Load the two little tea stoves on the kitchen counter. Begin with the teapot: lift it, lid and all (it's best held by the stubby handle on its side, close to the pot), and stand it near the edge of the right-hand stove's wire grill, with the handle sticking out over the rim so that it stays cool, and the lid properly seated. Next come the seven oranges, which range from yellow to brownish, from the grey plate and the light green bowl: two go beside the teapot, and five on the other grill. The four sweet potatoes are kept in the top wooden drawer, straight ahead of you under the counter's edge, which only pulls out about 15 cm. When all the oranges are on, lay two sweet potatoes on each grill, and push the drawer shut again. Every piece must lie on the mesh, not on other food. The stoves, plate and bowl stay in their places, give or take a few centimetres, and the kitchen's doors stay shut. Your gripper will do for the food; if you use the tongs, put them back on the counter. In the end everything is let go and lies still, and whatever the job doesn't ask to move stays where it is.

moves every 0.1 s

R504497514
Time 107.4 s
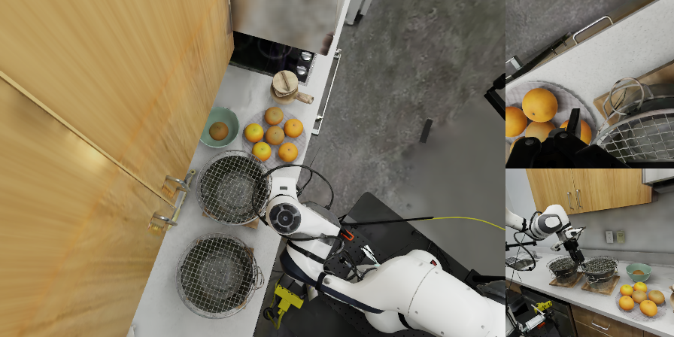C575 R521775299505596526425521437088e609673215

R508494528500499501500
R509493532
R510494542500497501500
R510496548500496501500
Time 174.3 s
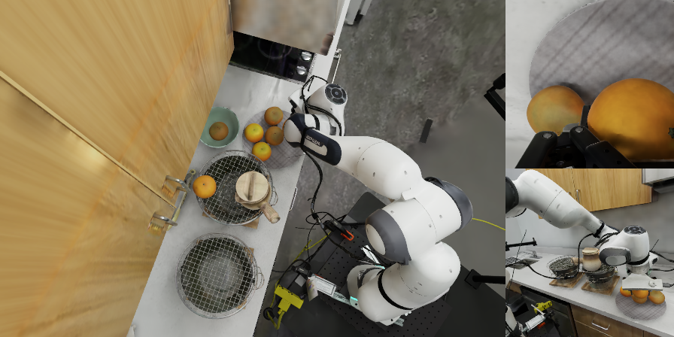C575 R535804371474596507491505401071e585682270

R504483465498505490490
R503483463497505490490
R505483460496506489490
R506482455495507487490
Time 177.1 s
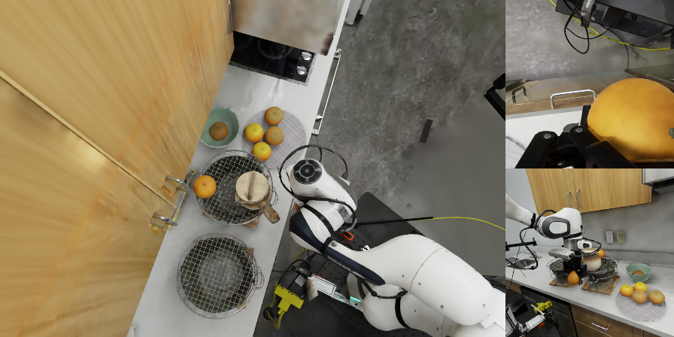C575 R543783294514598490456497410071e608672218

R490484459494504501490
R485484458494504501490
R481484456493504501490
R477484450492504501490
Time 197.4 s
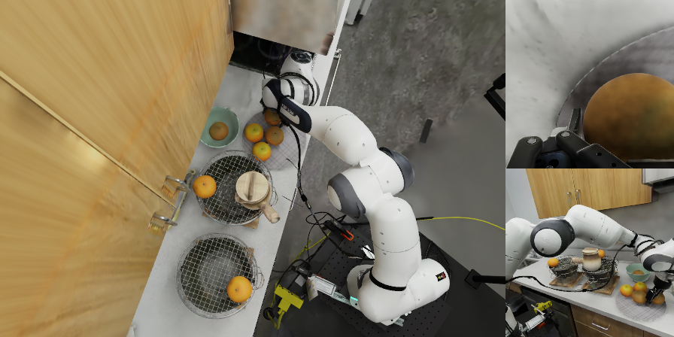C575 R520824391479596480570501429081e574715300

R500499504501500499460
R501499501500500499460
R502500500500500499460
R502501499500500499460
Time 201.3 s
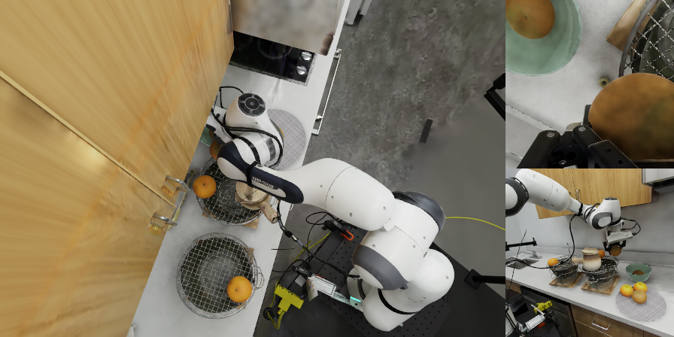C575 R470774342469595497530507405067e573681262

R493498474500504500490
R496503478500504500490
R500503483501503500490
R501508487
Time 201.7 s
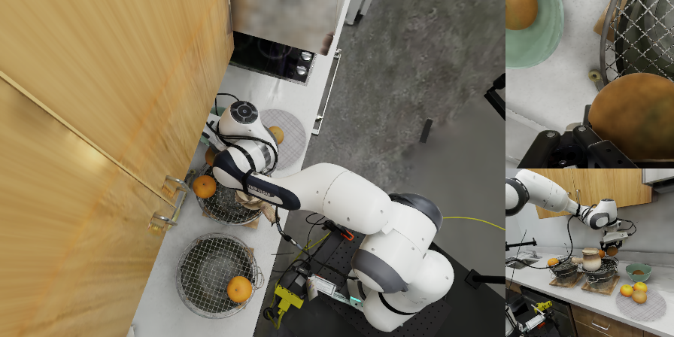C575 R468776337470595496529505404067e572681261

R502510491
R503512494
R503511495
R502510496
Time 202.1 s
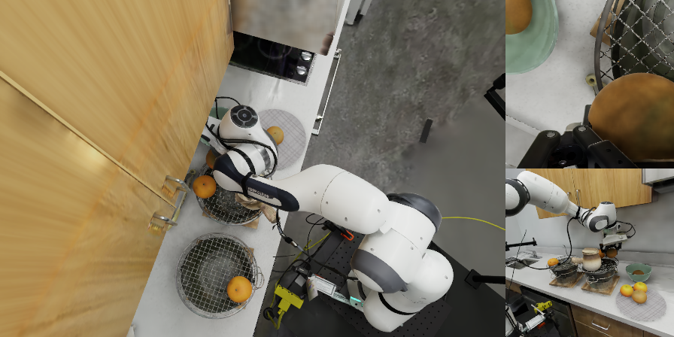C575 R468779336470595497528505404067e572681261

R501509496
R501509496
R501509495
R501507495
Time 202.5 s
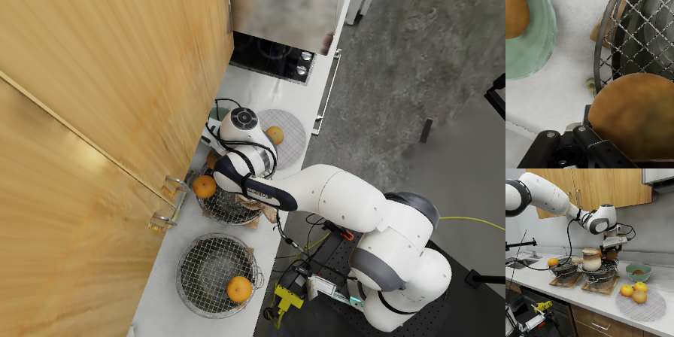C575 R468782336470595497528505404067e571682261

R501504495
R501501495
R501501495
R501501495
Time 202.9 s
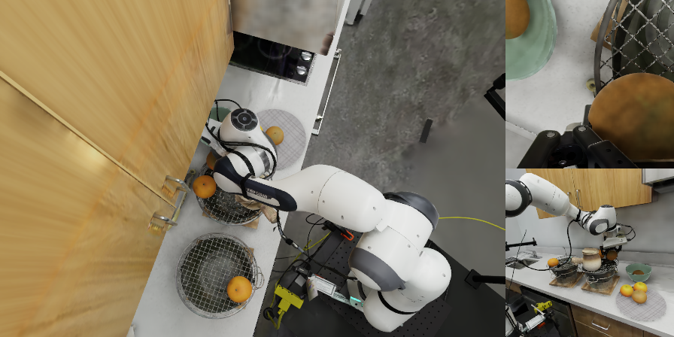C575 R468783336470595497528506404067e571682261

R502501495
R502501495
R503500495
R503500495
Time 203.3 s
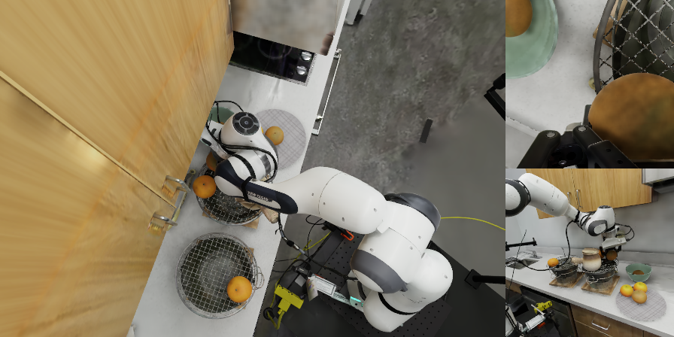C575 R468783336469595500527509404067e571681261

R503500496
R502500497
R502500499
R501500499
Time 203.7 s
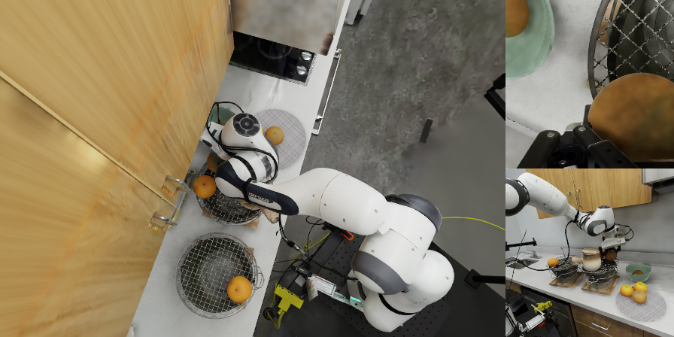C575 R468783335469595499527508404067e572681260

hold
hold
R501500500499500500521
R501500500499500500521
R501500500499500500521
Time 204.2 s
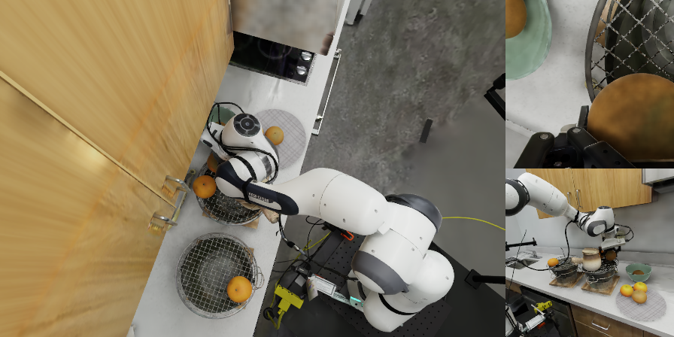C575 R468784334469595499527508404079e572681260

R500498501499500500514
R499496503500500500505
R499496503
R498496503
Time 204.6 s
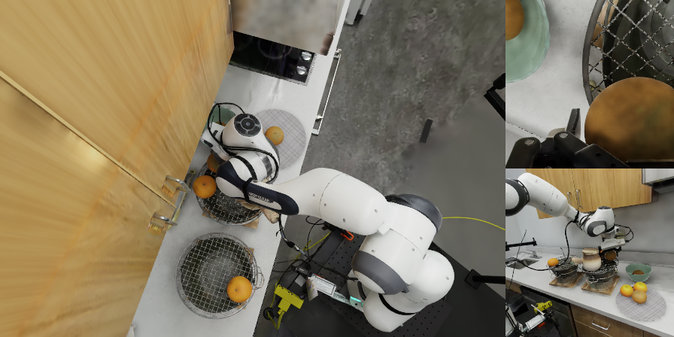C575 R469784334469595498527507404088e572681260

R498497502
R498497502
R498498502
R499500502
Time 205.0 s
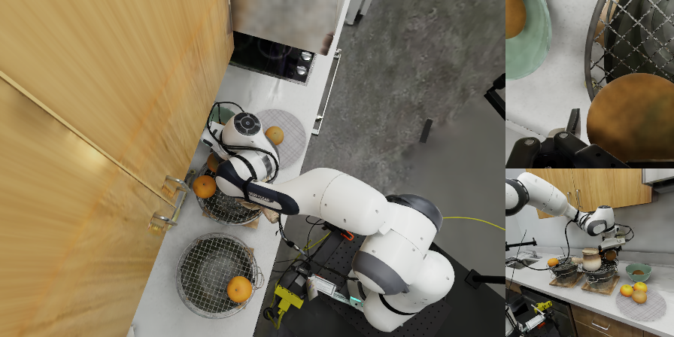C575 R468783335469595498527507404088e572681260

hold
R501490501
R503478500
R507469503
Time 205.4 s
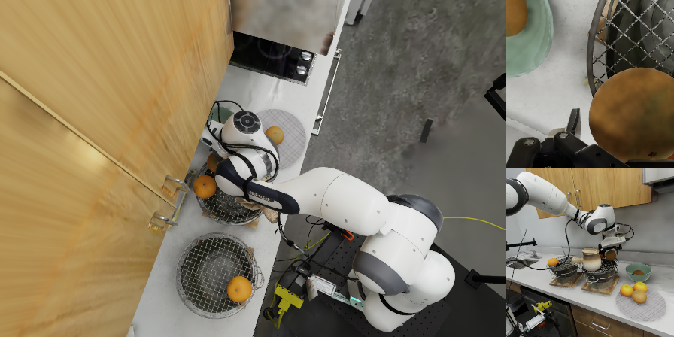C575 R468781335469595498527507404088e572681260

R512465505499502499500
R521472515498506498500
R527480524496510496500
R531491531495513495500
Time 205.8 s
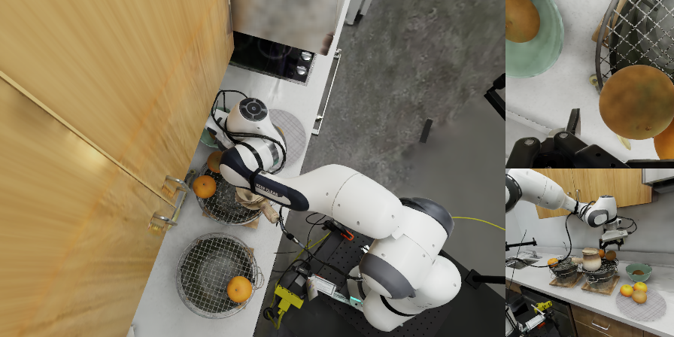C575 R474771339470595497523504403088e576679258

R532498536494516495500
R531502538494517495500
R520504528496513496500
R517509529497514496500
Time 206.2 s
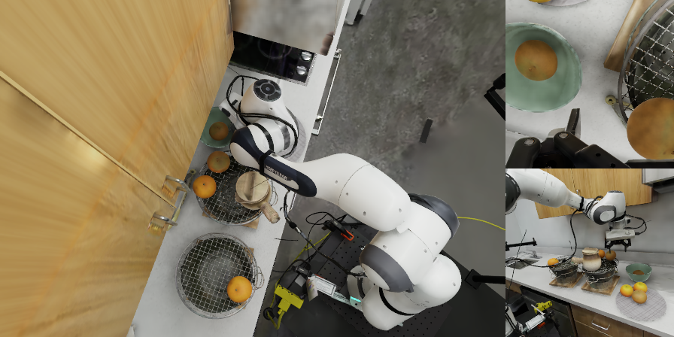C575 R485770348472596495510498401088e577679261

R517513531497515495500
R521515535496517494500
R524521539497519494500
R524526541499521493500
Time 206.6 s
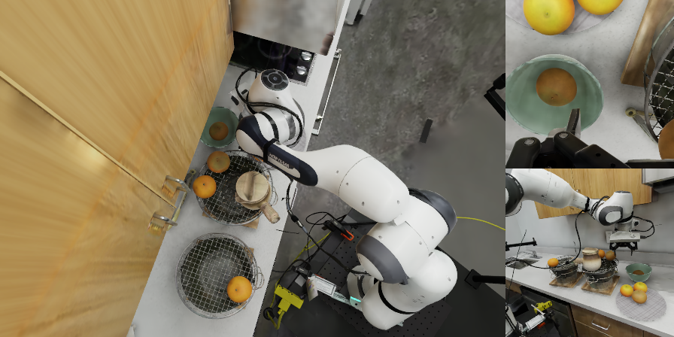C575 R492773356475597495495494400088e577681264

R521528537500519493500
R516534534502519493500
R512538533504519493500
R509539532506519493500
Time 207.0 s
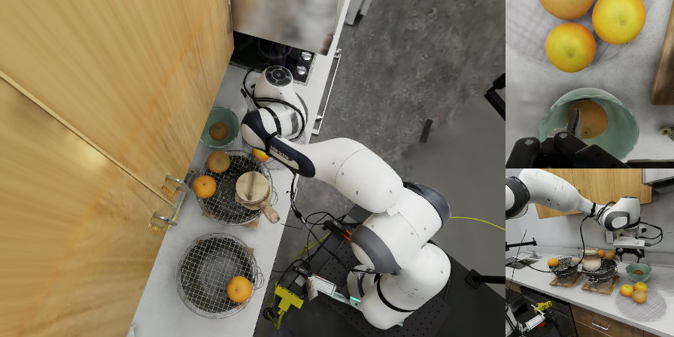C575 R499781364480598498477493403088e575684269

R507543530505520494500
R506545528503520496500
R504543525502518497500
R503540522502516497500
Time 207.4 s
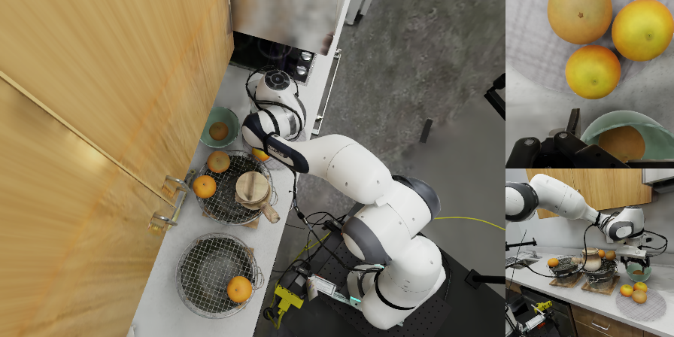C575 R503793370484599500461494408088e572687273

R500534520502514497500
R498529517503512497500
R496524516504510498500
R496519514504508498500
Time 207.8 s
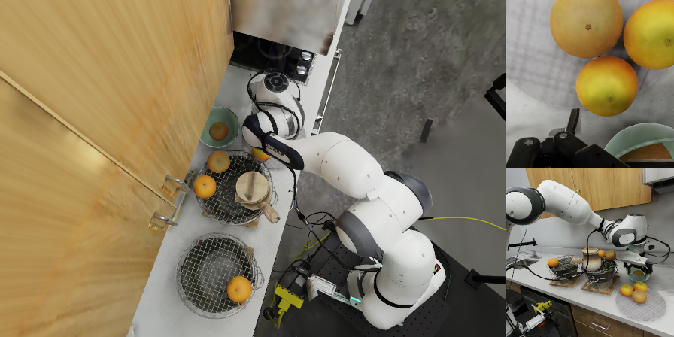C575 R504800373486599501452494413088e570690276

R496517512504506498500
R496515510504505498500
R496515510504504498500
R496515509504504498500
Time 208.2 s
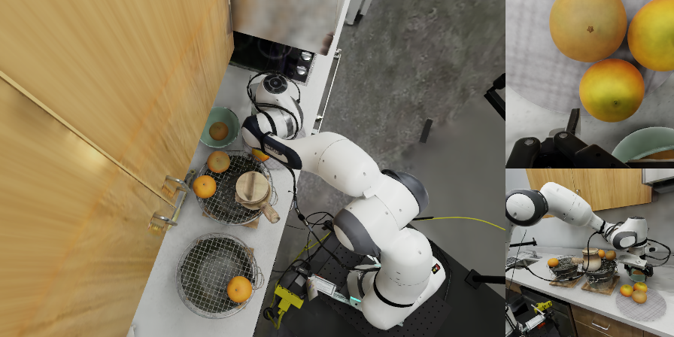C575 R504803374486599501449494414088e569692278

R496516510504504498500
R496515509504504498500
R496512509504503498500
R496509509504502499500
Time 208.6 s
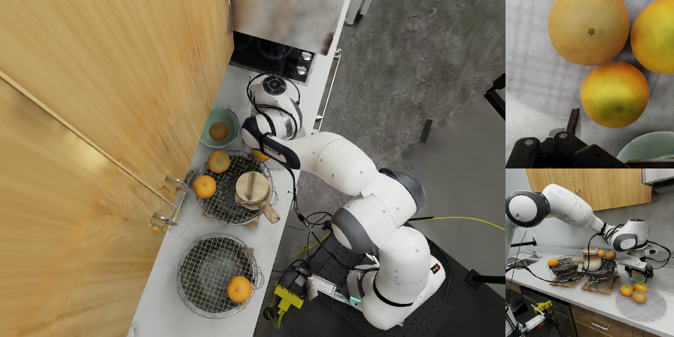C575 R504806374486599501448494415088e568693278

R496507508504502499500
R496506508504502499500
R496506508504502499500
R497506506503502499500
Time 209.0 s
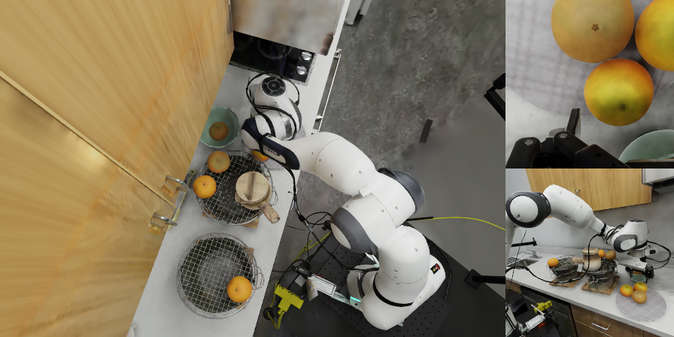C575 R504807375487599503447496415088e568693279

R498505504
R499502502
hold
hold
